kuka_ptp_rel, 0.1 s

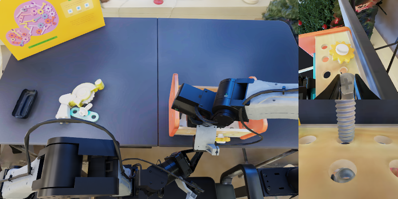R joints 66 99 69 -53 20 -112, 188 -120 72, 37 -4 -93, 7 100 -2, 32. L joints -90 135 50 79 -28 102, 87 -108 35, 49 -87 -10, 18 21 -96, 19. Camera -71 52 670, 48 -3 -88, -4 -100 1

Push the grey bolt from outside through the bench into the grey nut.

R: GRIP(21.2)
L: PTP_REL {A1 0.18, A2 -0.10, A3 -0.06, A4 -0.03, A5 0.18, A6 0.02}
L: GRIP(0.0)
